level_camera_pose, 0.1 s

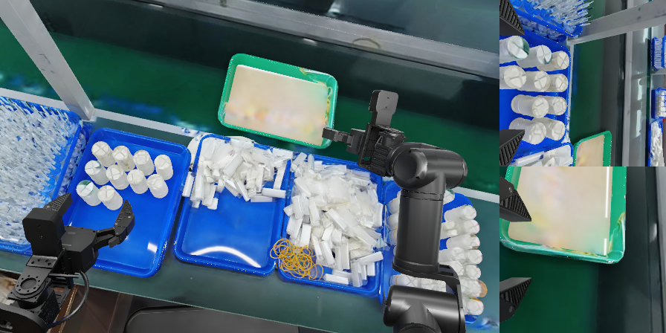R 337 874 427, -13 82 55, 99 16 -1, 72. L -230 752 200, 9 58 81, 99 0 -11, 108. Camera 907, 10 93 34, 99 -10 0
R584718357487582555599516499072 L443688300509558581599500489108

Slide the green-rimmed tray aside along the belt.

R582723360487586549598520491032
